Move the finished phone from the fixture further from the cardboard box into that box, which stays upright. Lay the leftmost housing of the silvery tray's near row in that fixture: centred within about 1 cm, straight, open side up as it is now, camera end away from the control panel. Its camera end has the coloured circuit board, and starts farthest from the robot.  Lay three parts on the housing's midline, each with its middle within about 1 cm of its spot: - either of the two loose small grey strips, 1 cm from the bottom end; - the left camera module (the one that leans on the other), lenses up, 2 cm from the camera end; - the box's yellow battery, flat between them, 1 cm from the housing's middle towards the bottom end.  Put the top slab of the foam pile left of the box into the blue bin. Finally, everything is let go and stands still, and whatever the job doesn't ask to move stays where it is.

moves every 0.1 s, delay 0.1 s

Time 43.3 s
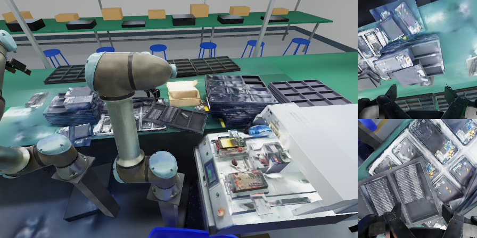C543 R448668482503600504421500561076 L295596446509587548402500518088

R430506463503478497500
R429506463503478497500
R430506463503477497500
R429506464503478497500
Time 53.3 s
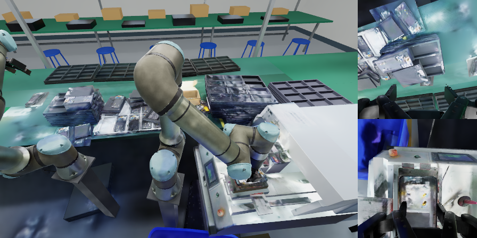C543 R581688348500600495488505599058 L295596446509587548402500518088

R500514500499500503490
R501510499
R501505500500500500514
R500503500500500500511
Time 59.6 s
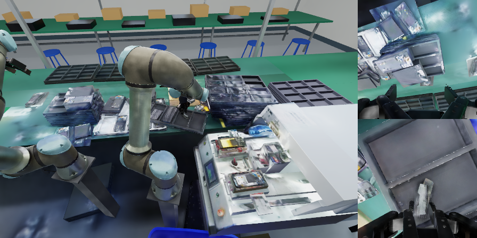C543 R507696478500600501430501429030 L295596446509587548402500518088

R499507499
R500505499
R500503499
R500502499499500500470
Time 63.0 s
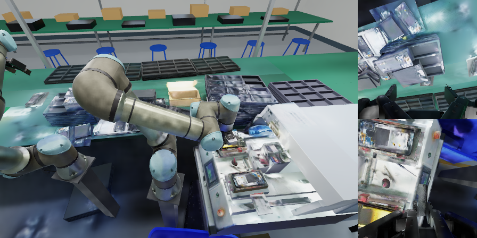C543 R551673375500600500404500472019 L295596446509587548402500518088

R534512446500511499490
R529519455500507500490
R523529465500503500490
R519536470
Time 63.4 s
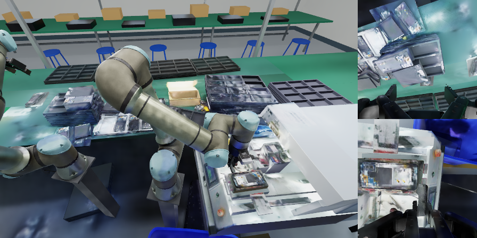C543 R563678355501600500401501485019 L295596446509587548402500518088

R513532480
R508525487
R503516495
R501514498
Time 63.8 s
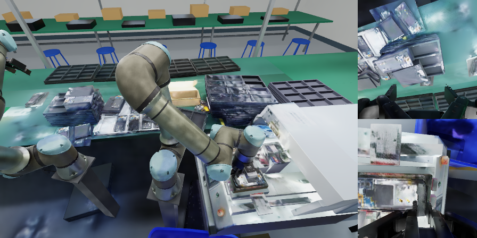C543 R568689348501600500401501486019 L295596446509587548402500518088

R500507501
R499503501
R499500501
hold
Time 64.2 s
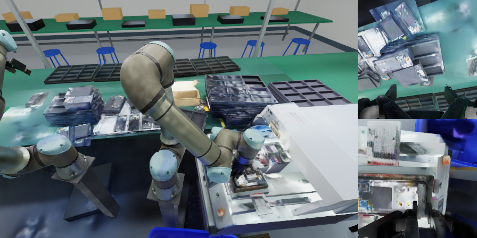C543 R568691348500600500401501486019 L295596446509587548402500518088

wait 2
R500501500500500500514
R500501500500500500511
R500501500500500500511
R500500500500500500505
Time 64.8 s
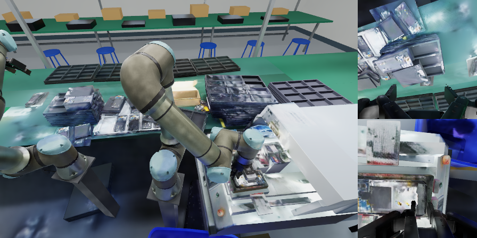C543 R568692348500600500401501486027 L295596446509587548402500518088

R500493500
R500487500
R497476505
R493470510
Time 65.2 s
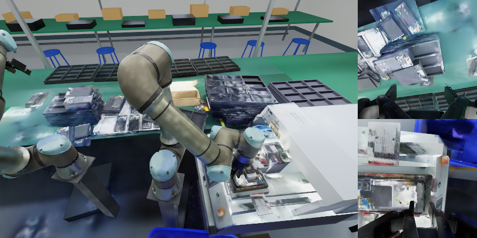C543 R567689348500600501401500486029 L295596446509587548402500518088

R482463525
R475461535
R466468551
R464477557
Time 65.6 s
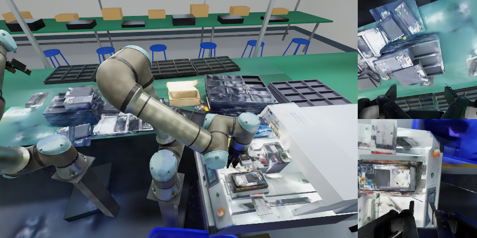C543 R560676358500600501401500486029 L295596446509587548402500518088

R462488564
R462494565
R462497567
R462497567
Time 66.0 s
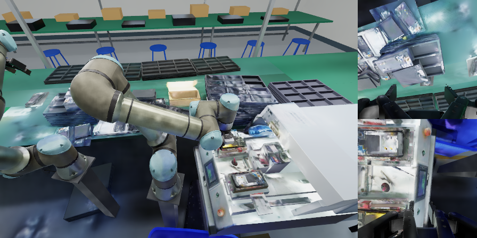C543 R547672382500600501401500486029 L295596446509587548402500518088

R463496567
R463496567
R464496567
R466497568
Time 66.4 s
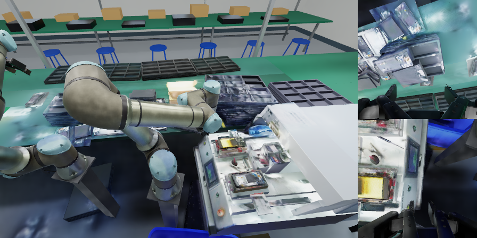C543 R533671406500600500401500486029 L295596446509587548402500518088

R470498571
R474499572
R481501575503504498505
R486503576507508496505
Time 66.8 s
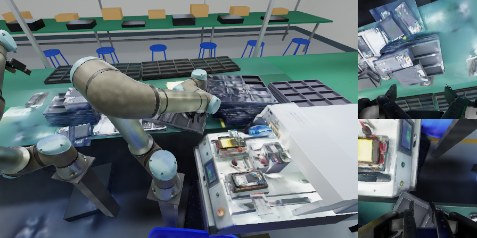C543 R522670432500600501401501486029 L295596446509587548402500518088

R496506577511513494511
R503507577513514492506
R513510577514515492512
R517511576514515491507
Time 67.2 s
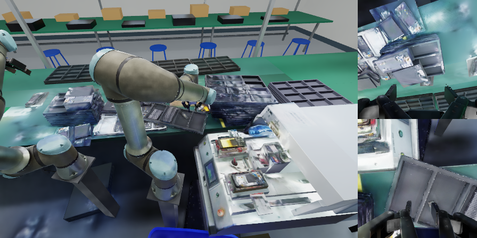C543 R522673460509599513400509502040 L295596446509587548402500518088

R520514570514515492512
R518515566513514493506
R515521555508508496505
R512525548503503498500
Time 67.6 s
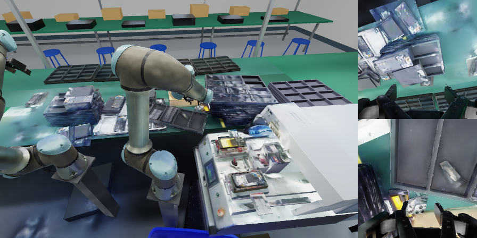C543 R528678485522594527404517522052 L295596446509587548402500518088

R508523532
R506516522
R503507509
R502502504
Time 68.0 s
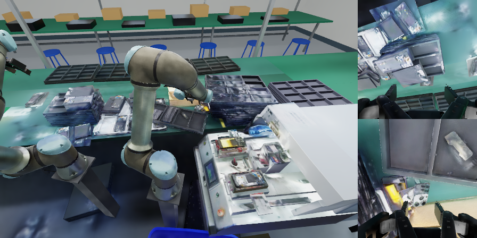C543 R531685497524593527404517523052 L295596446509587548402500518088

hold
hold
R501502502503501499500
R502506503507501497500
R502514503514502494494
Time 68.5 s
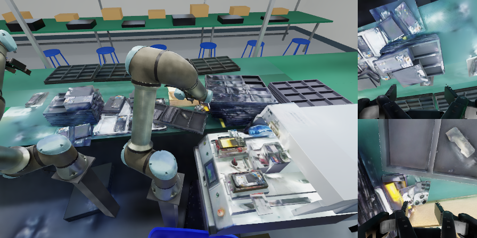C543 R532686498525592529405518524052 L295596446509587548402500518088

R503518504518502492494
R504522505516503493492
R505524507512502495500
R505521506506501498500
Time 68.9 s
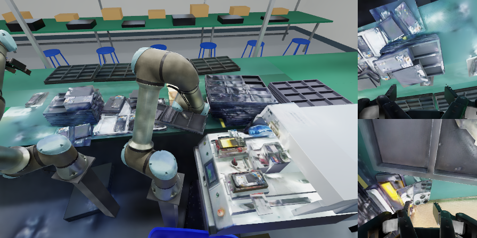C543 R533692500534582546407521531045 L295596446509587548402500518088

R504518505
R503512503
R503509503
R501504502
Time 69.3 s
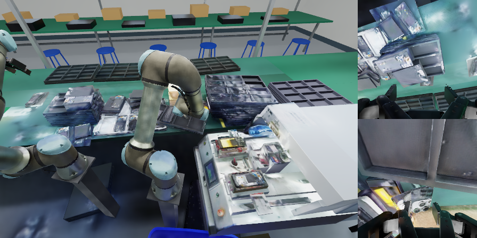C543 R534698501535580549407521532044 L295596446509587548402500518088

R501502502
R500500501500500500460
R500501501500500500460
R500501500500500500460
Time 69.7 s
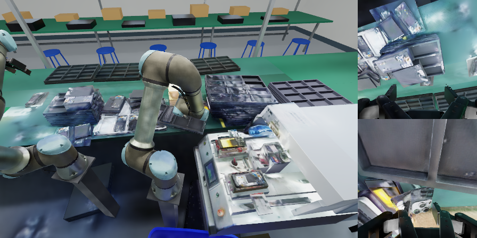C543 R534698501535580549408521532040 L295596446509587548402500518088

R500501500500500500463
R500500500500500500463
R500500500500500500464
R501496498
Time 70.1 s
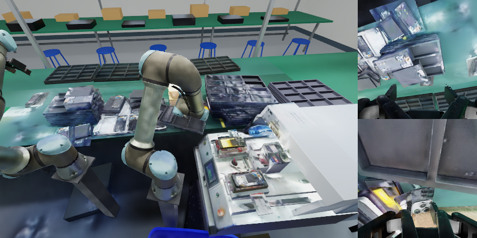C543 R534698502535580549408521532036 L295596446509587548402500518088

R501492495
R501484495
R500480496
R499472495
R498468491
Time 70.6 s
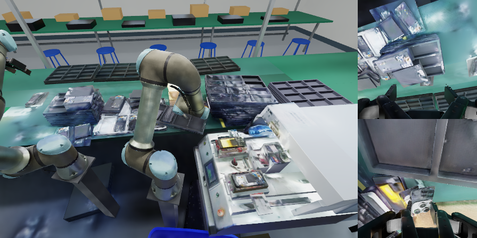C543 R535693500535580549408521532036 L295596446509587548402500518088

R492462478
R486459467
R479461450
R475466440
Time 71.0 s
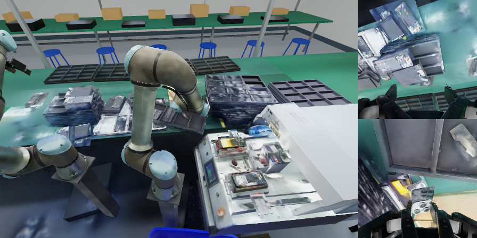C543 R531680491535580549408521532036 L295596446509587548402500518088

R476478430
R479485427
R486492424
R491492423
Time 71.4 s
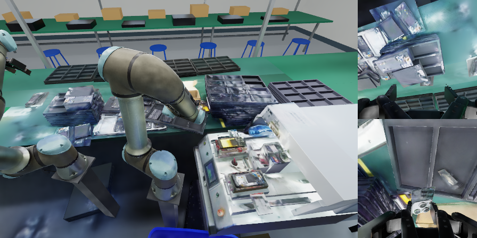C543 R523672466535580549407521532036 L295596446509587548402500518088

R505495424
R516496425500498500490
R531498430500494502490
R538499433500490504490
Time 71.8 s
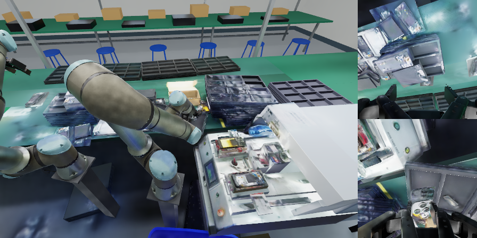C543 R525670439534580549407520530036 L295596446509587548402500518088

R546500438501490505490
R549500440501490505490
R553501444501491505490
R555500445500490504490
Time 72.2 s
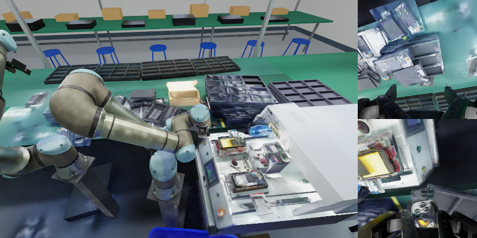C543 R541671415522582553403514518036 L295596446509587548402500518088

R555501446500491504490
R555501445500491504490
R556502445501491504490
R556502445501491504490
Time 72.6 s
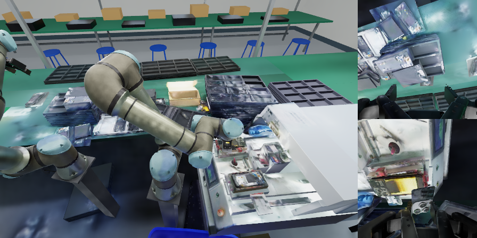C543 R561671395511583555401508507036 L295596446509587548402500518088

R555502445500491504490
R555502445500491504490
R552504446500491504490
R550506448500491505490
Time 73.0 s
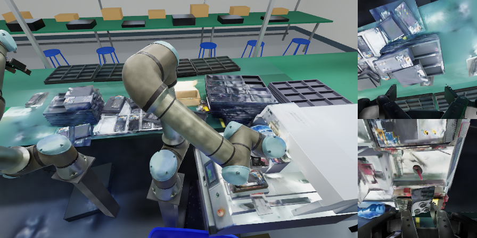C543 R581672375500583556400503495036 L295596446509587548402500518088

R541513456500494503490
R534519462500496502490
R523529470
R521534471
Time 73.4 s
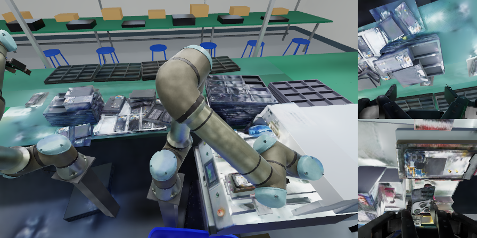C543 R595677359493582556401499488036 L295596446509587548402500518088

R513531480
R509523486
R504515495
R502513497
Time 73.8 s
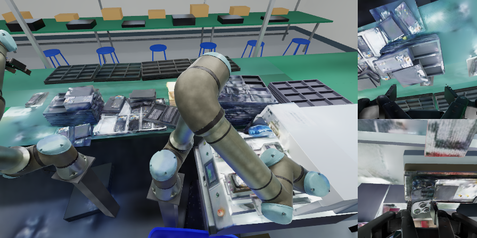C543 R600688352492582556401499488036 L295596446509587548402500518088

R501507500
R499503500
hold
hold
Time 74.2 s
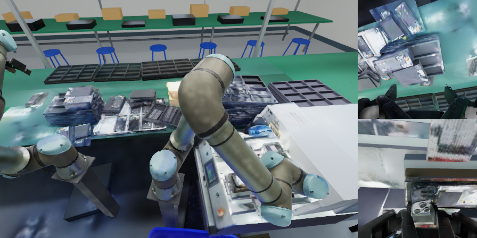C543 R600690352492582556401499488036 L295596446509587548402500518088

R499500500500500500514
R499500500500500500511
R500500500500500500511
R500500500500500500508
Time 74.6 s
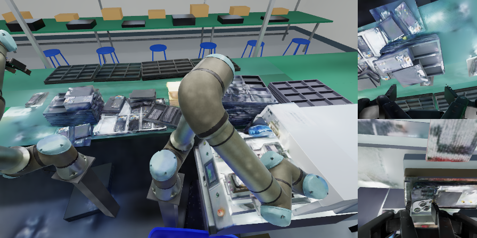C543 R600690352492582556401499488044 L295596446509587548402500518088

R500493500
R500487500
R497477505
R493472510
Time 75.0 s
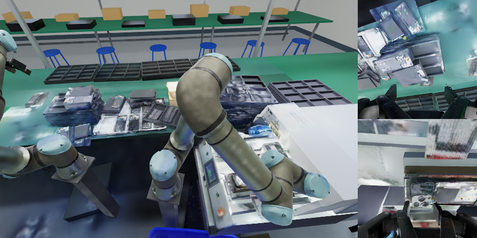C543 R600687352492582556401499488047 L295596446509587548402500518088

R482466524
R473465534
R460471547
R454478551
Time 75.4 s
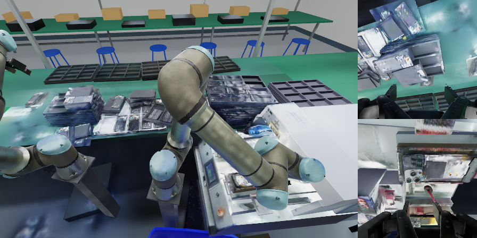C543 R593676361492582556401499488047 L295596446509587548402500518088

R448489554
R447494554
R446498554
R446497554
